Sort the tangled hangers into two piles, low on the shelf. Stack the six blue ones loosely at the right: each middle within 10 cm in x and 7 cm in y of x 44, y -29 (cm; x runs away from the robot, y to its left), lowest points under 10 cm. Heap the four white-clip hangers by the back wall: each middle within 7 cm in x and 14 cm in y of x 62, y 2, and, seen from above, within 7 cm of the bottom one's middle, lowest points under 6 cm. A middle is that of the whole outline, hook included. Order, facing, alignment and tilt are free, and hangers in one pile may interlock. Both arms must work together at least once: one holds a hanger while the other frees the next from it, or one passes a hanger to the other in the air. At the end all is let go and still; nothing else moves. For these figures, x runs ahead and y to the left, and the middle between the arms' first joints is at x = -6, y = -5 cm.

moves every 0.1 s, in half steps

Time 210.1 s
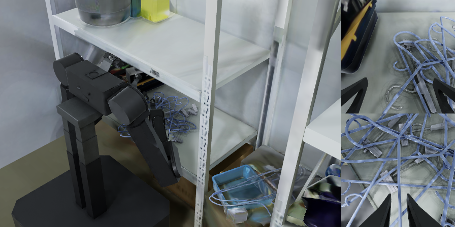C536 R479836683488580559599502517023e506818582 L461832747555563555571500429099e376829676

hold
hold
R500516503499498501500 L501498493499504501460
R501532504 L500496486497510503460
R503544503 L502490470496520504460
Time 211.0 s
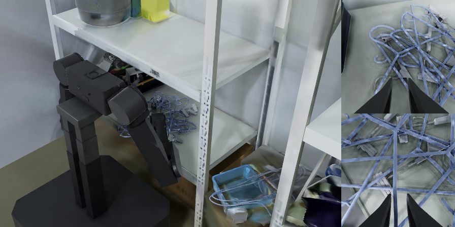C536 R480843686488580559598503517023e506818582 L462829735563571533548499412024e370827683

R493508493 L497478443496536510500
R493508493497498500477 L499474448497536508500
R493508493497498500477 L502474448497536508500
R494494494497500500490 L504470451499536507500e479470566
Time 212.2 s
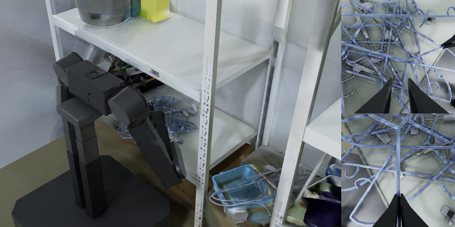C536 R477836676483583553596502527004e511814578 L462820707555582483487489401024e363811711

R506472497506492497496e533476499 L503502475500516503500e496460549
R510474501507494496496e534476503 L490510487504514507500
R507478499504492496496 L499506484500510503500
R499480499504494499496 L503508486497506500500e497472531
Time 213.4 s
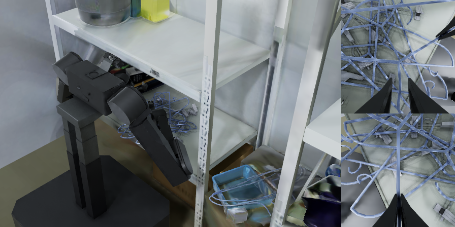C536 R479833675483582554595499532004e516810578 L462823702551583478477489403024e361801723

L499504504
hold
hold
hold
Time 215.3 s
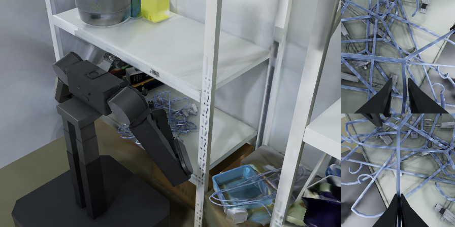C536 R479833675482582554595499532004e517810578 L462832703552583480479490403024e360800723

L497508492
L496508490
L496508490
L497508492499500501477
L499504493497500500477
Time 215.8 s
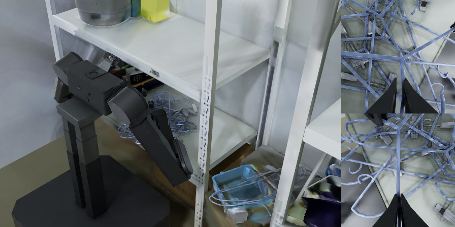C536 R479833675482582554595499532004e517810578 L462833702551583479478489403008e359800723

L500502497499500499491
hold
hold
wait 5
R500500500500500500520
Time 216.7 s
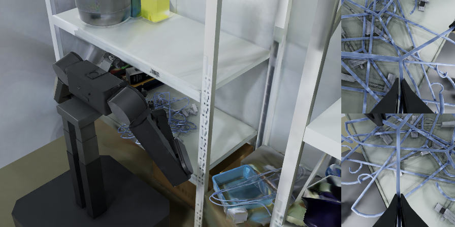C536 R479833675482582554595499532006e517810578 L461833702551583479478489403005e359801722

R500500500500500500520
R500500500500500500516
L503496500
L503496500
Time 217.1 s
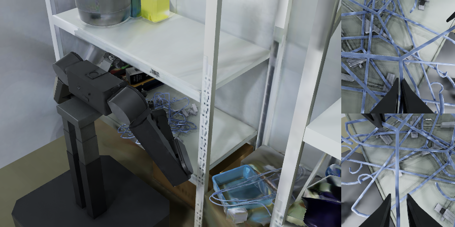C536 R479833675482582554595499532023e517810578 L461833701551583478478488403005e359801722

L503496500
L501496501
R500488500 L501496501
R500476500
R503456497503504500500 L514498497500498500496
R506442492506508500500 L525498494
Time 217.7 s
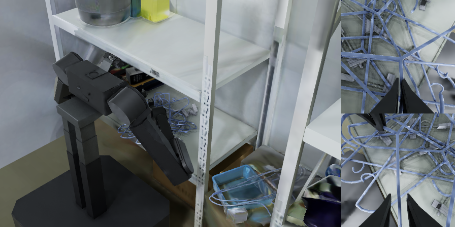C536 R479828674484583554595499530023e517809577 L462833701551583479479488403005e361802722

R507456479513514499500 L554496486500498500496
R511476466514520497500e495492449 L569498488501496501496
R510504453507520499500e492492441 L569498485500496497496
R506510452506516497500 L564500485499496499496
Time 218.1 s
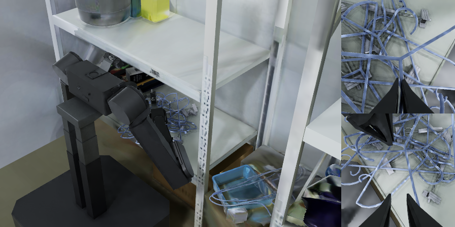C536 R483822669494577564599494516023e516808570 L474833698552583481482489402005e373808720

R500510455507518499500 L564506488499496501496e569508505
R503512452507520501500 L576502486500496500496e581504507
R503510463504514501500 L552500493
R510508465504516499500 L550502490501496501496
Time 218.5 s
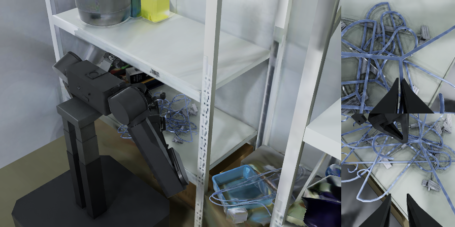C536 R484823663502573569600493504023e511808560 L486833695553583482485489402005e386810720

R514504463508520497500 L558506490503494503496
R510512451507522499500 L576500481499496501496
R506510463503514500500 L557498486
R504508465503514500500 L550504490501496501496e551488506
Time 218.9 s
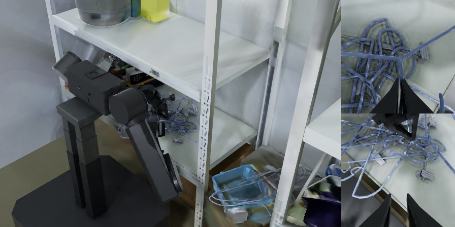C536 R486824657512568572599492490023e505808550 L498833691553583483488488402005e399811717

R516504465508520497500 L554508489503494503496e559488503
R509514449506522500500 L568504483504496501496
R506514463501514499500 L552498479
R506508466504514499500 L548504478499498501496
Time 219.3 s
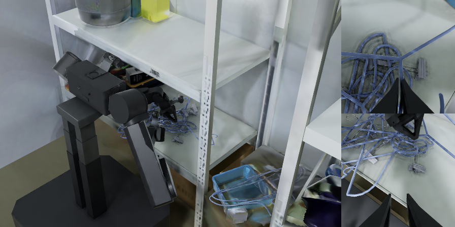C536 R488824651523563575597492477023e499806542 L509833687554583485491488401005e410810715

R514504463508520497500e456490453 L554506483501494501496
R507516448504522501500 L568504475501494501496
R506512463503516500500 L550496471
R507508470504514499500 L547500476501498501496e552484490
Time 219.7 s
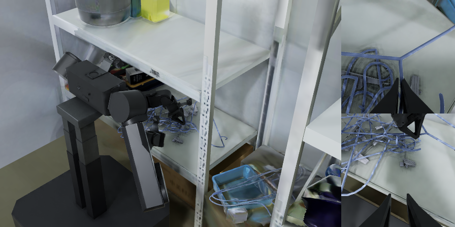C536 R491824644533558575593493465023e492804535 L520833681554583486494488401005e421810710

R516504465508520497500 L554506483503494503496e558480488
R509516452506522500500 L564506476503494503496
R503514466503514500500 L550498471
R507516462504518499500 L544508473501498501496
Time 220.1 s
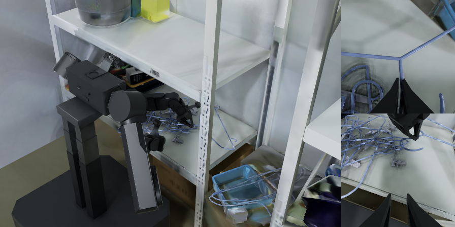C536 R493823638543551575588495453023e487802529 L530833676554583488497488401005e431807705

R519512453508526497500 L554518483503494503496
R507522451503522500500 L551520486501494504496
R509524452506524500500 L538530479
R513526451508526500500 L524546493e524486493
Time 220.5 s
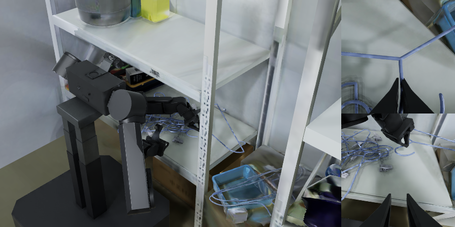C536 R497822630557541571579498439023e481799524 L539836671555582489499487401005e439805700

R503532455500520503500 L510552504503496506496e516486501
R502528470496512501500e460496486 L503544511506498506496
R501518482499510501500 L501532510
R500520480497510503500 L497530508
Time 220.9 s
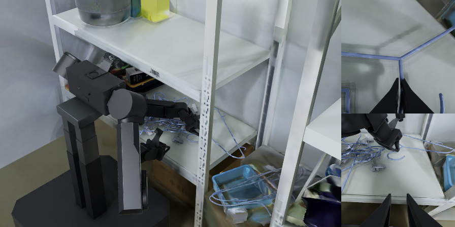C536 R498823626562540568574500432023e475797521 L540844672554584492501490401005e440804700

R496522484497506503500 L496528504
R497522486497504503500 L497526503
R497522486496504501500 L497524503
R497520486494504503500 L496524499e504492507
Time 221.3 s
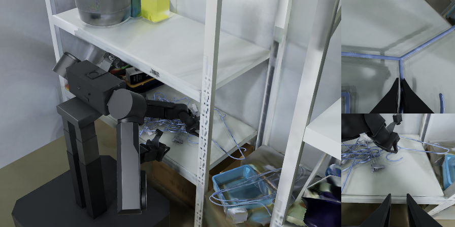C536 R498823625563539567573501431023e474797521 L540847673554583492501489401005e440804700

R497520489494504503500 L496524496e504492507
R497518492 L494524506
R497518492 L500510511
R497518492 L500506511
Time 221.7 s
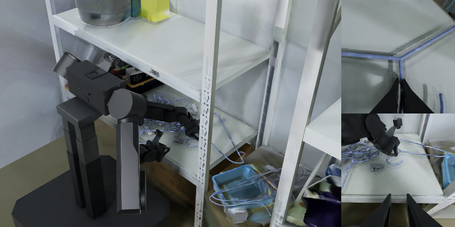C536 R498824625563540566572501431023e474797521 L540851671554584491500489401005e440804700

R497514492 L500502508
R499508496 L499502510
R500504497 L499502510
L500502508
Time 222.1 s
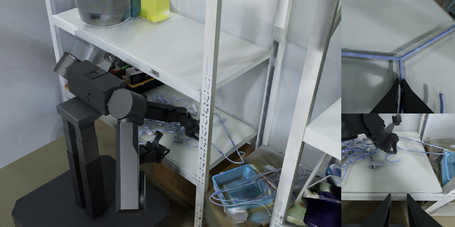C536 R498826624564541565572500430023e473797520 L540851671554584491501489401005e440804700

L501500504
L500500506
hold
hold
hold
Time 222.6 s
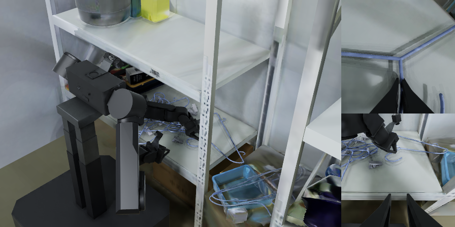C536 R498826624564541565572500430023e473797520 L540851672554584491501489401005e441804700

L500500500500500500520
L500500500500500500520
L500500500500500500516
hold
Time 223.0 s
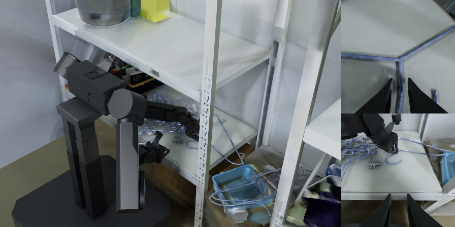C536 R498826624564541565572500430023e473797520 L540850672554584491501489401023e441804700

hold
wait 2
L499488501
L500474503
L501440504
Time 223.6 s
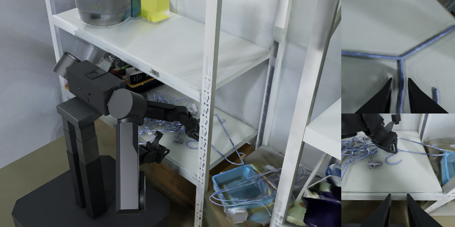C536 R498826624564541565572500430023e473797520 L539849672551585492501490401023e441803701

L504406501
L494398508497498494500
L480408520494496494500
L457446534493492499500
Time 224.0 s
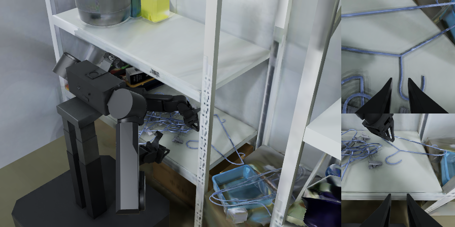C536 R498826624564541565572500430023e473797520 L536834676550586492504489401023e439801706

L446472545493490501500e452504545
L440484542492490503500e446506542
L462488524497494500500
L463488514494496500500
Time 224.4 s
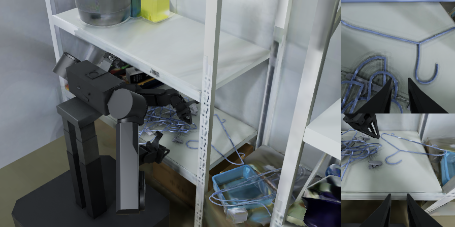C536 R498826624564541565572500430023e473797520 L527832685548587494512486402023e430801714

L450490518490492504500
L436492532489490503500
L449500534493490501500
L450500527494492503500e456498530
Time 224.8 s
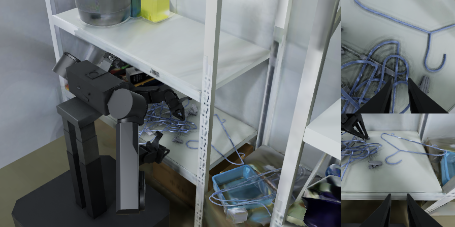C536 R498826624564541565572500430023e473797520 L517832692545589492520481404023e422802718

L446494522490492504500e456492532
L438490534496492504500
L453492532497492503500
L457490525494494500500
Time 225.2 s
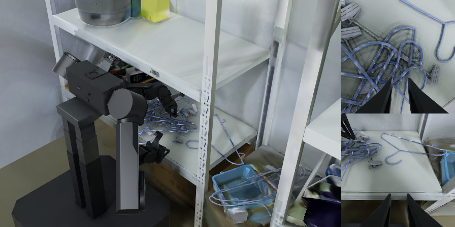C536 R498826624564541565572500430023e473797520 L507832699542590492527479406023e414800724

L446494525490492504500e452488528
L435496534491490506500e442482535
L450498538500492503500
L456492524496494501500
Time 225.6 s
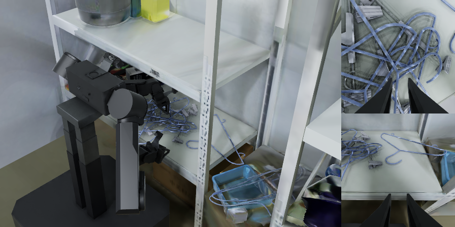C536 R498826624564541565572500430023e473797520 L496833706538592491535476409023e404798730

L452490520492492503500
L439490532491490506500e442476529
L446500531494492506500e452470531
L452496534500494503500
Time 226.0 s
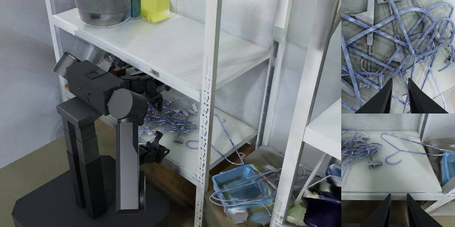C536 R498826624564541565572500430023e473797520 L486833713534593488542473413023e395794734

L453488530494492503500
L446488531494490503500
L452494531497492503500e453470521
L458508517494494503500e460474517
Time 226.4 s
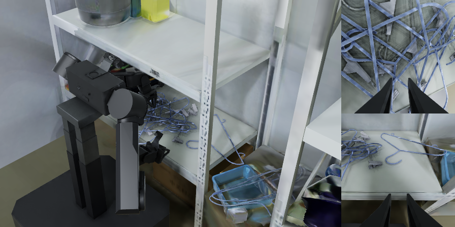C536 R498826624564541565572500430023e473797520 L477833719532593486549471418023e387790737

L466510514499498504500
L474502514499496501500
L477504511
L482502510497498500500
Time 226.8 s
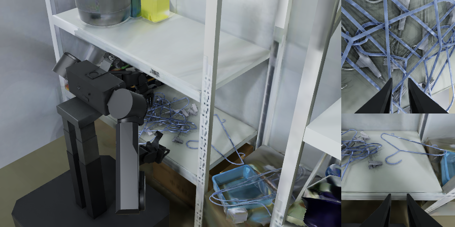C536 R498826624564541565572500430023e473797520 L473833723531594486551471419023e383788738

L480506506e483486508
L484512501496498501500e487486507
L484516504
L497510503
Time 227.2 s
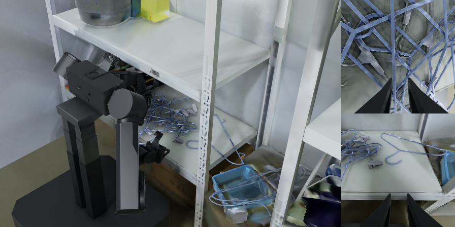C536 R498826624564541565572500430023e473797520 L470835723531594484552469420023e380786739

L496514504
L494516503
L493510501
L494508500
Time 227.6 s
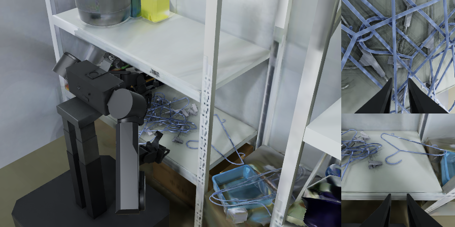C536 R498826624564541565572500430023e473797520 L471836723532594485552470420023e380787739

L493508499
L493508499
L493508499
L493508499
L496506499
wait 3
L500516500501498501500
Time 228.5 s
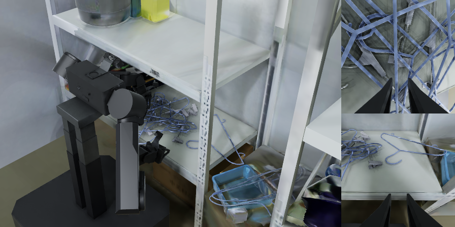C536 R498826624564541565572500430023e473797520 L470837723531594485552470420023e380787738

L501530499
L500542494
L501542496
L506524494
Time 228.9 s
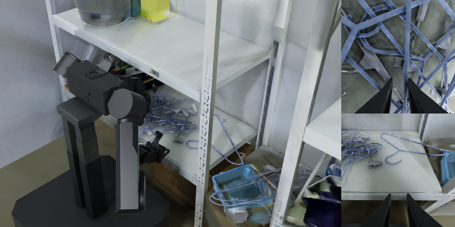C536 R498826624564541565572500430023e473797520 L469844724530594486554471421023e379789737

L507508493
L509498494
L509498494
L509498494500500500477
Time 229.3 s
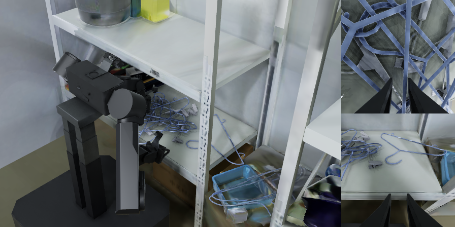C536 R498826624564541565572500430023e473797520 L469845724530594486554471421017e379789737

L509498494500500500477
L507496496500502497490
L503496500
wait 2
L501476501
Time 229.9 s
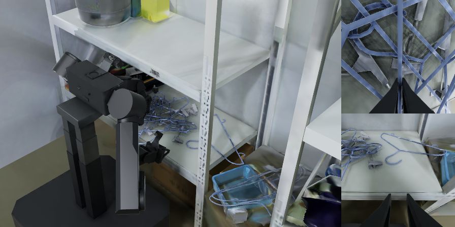C536 R498826624564541565572500430023e473797520 L470845723530594485553471421005e380789737

L501454501
L503440497
L508428500503502494496
L508448503503502494496
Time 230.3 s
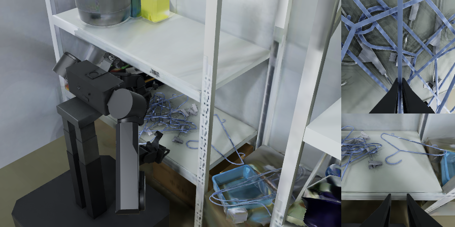C536 R498826624564541565572500430023e473797520 L469838723528595485554471421005e381787738

L508470500503502494496
L503486500
L503486497
L503488497
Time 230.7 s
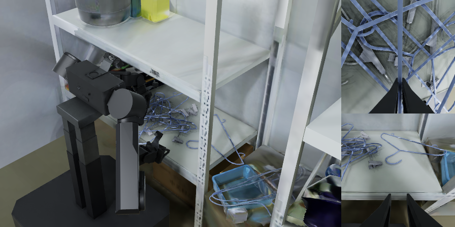C536 R498826624564541565572500430023e473797520 L470836723529595485554471421005e381787739

L504486499
L503490500
L503492503
L501494501
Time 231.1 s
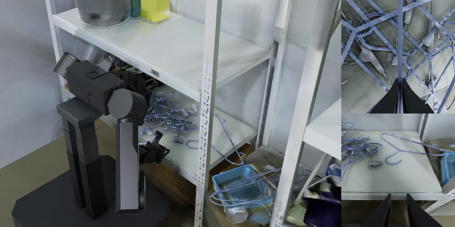C536 R498826624564541565572500430023e473797520 L470835722530594485553471421005e381786739

L500496503
hold
hold
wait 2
L509500492
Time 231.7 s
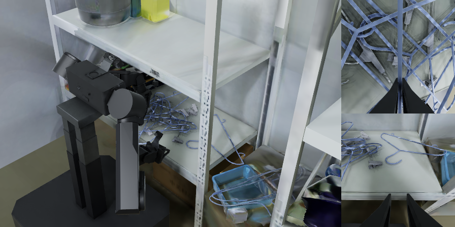C536 R498826624564541565572500430023e473797520 L470835723530594486554471421005e381786739

L517500483
L537500461
L555502439
L548504438496506499496
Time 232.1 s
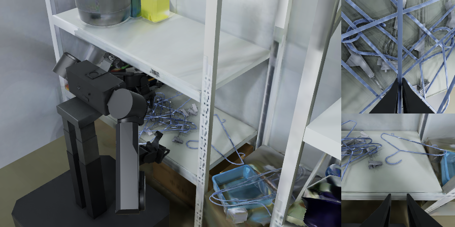C536 R498826624564541565572500430023e473797520 L477834717531594486554471421005e388788738

L543506446
L544508451e564504493
L553506442e575502490
L560504435
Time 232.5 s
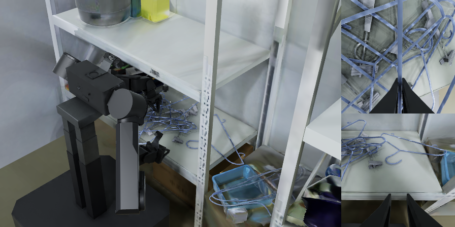C536 R498826624564541565572500430023e473797520 L486833707532594485553470421005e400790736

L555512442500500503496
L551516449
L555512445
L555510448501498501496
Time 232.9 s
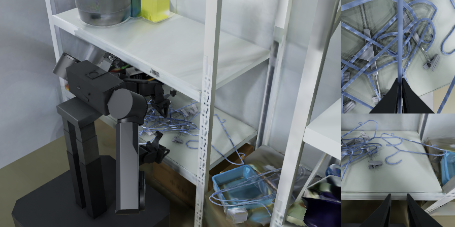C536 R498826624564541565572500430023e473797520 L496833696532594486554470422005e414792731

L554512446
L554512446
L555512448
L555510448
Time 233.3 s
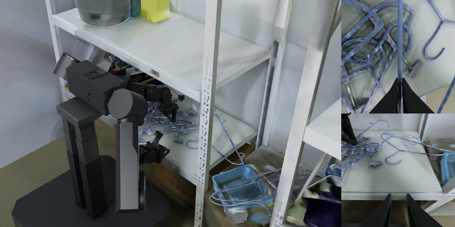C536 R498826624564541565572500430023e473797520 L507833686532594485554469422005e427793724

L553512448500498503496
L553514448
L554514449
L554518449
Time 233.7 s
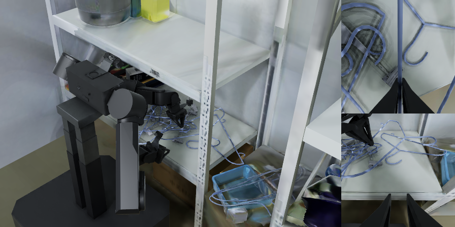C536 R498826624564541565572500430023e473797520 L517833675532593485554468422005e438793715

L554522449
L537526463501496504496
L521542476501496504496
L513556484
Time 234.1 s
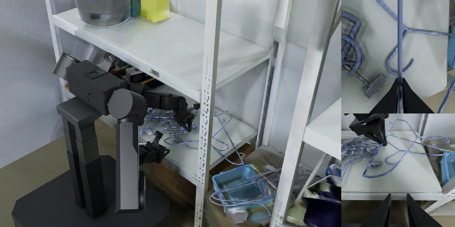C536 R498826624564541565572500430023e473797520 L526835669534593486555469422005e445794708

L503560489501498507496
L496556487499498507496
L499544490
L494542491
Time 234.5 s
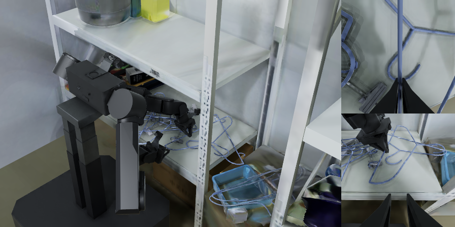C536 R498826624564541565572500430023e473797520 L526843668533593487555470422005e445796705

L493538493
L494532491
L496528490
L496530490
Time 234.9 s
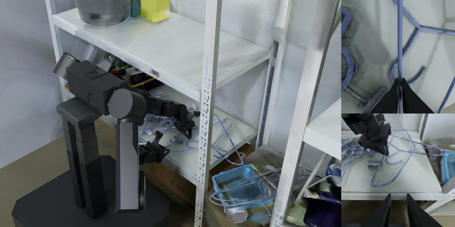C536 R498826624564541565572500430023e473797520 L526846669533594487555470422005e444798704

L496530490
L493530490e503504492
L493524490e503500494
L494518497
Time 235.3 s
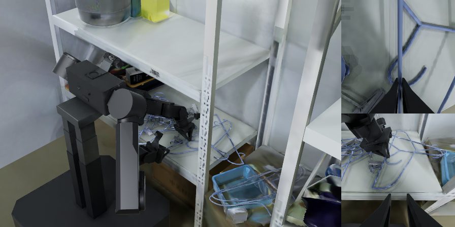C536 R498826624564541565572500430023e473797520 L526848667533593486556469423005e444799703

L494516497
L494516497
L494516497
L494516497
L496512496
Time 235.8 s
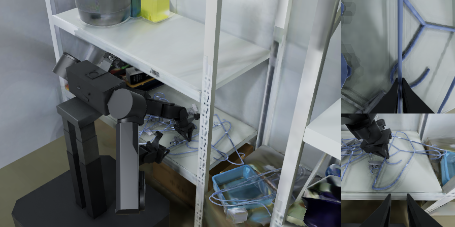C536 R498826624564541565572500430023e473797520 L526849668532594487556470423005e444798703

L499506496
L500502494
L500500494
hold
